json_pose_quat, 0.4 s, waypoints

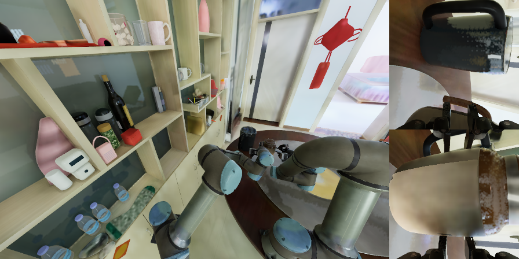R 563 -456 202, 88 23 -41, 43 -2 90, 22. L 566 -330 204, 86 -20 -47, 47 -3 88, 22. Camera -247 21 915, 82 18 -54, 16 -98 -8
{"right": {"position": [0.563, -0.456, 0.202], "rotation": [0.304, 0.554, 0.632, 0.448], "gripper": 0.022}, "left": {"position": [0.566, -0.330, 0.204], "rotation": [0.418, 0.649, 0.559, 0.304], "gripper": 0.022}}

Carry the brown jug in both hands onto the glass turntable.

{"right": {"position": [0.561, -0.475, 0.189], "rotation": [0.302, 0.550, 0.634, 0.452]}, "left": {"position": [0.563, -0.358, 0.189], "rotation": [0.421, 0.653, 0.555, 0.296]}}
